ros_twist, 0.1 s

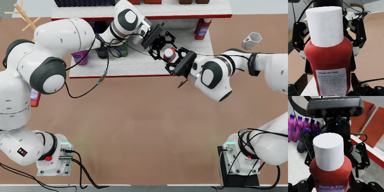R 424 -112 301, 78 56 -27, 62 -64 46, 65. L 438 -127 274, -43 -73 -53, -56 68 -48, 85. Camera -94 15 1044, 36 0 -93, 0 -100 0

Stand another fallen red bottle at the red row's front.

right_twist: {linear: {x: -0.036, y: -0.027, z: 0.017}, angular: {x: 0.00, y: 0.00, z: 0.00}}
right_gripper: {position: 0.025}
left_twist: {linear: {x: 0.022, y: 0.020, z: -0.012}, angular: {x: 0.00, y: 0.00, z: 0.00}}
left_gripper: {position: 0.089}
